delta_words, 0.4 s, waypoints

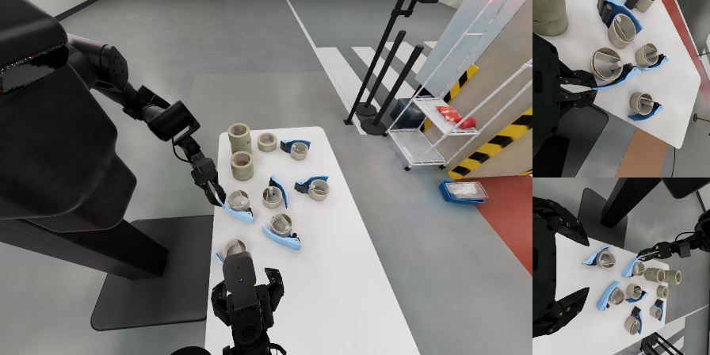R -50 546 98, -15 79 60, 97 0 25, 95. L -177 666 365, 34 83 -44, -77 -1 -63, 5. Camera 717, 0 80 60, 100 0 0

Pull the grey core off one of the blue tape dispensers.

R away 2 tipaway 0 L right 16 up 48 near 2 tipnear 1 cw 25 tipright 1 close 5
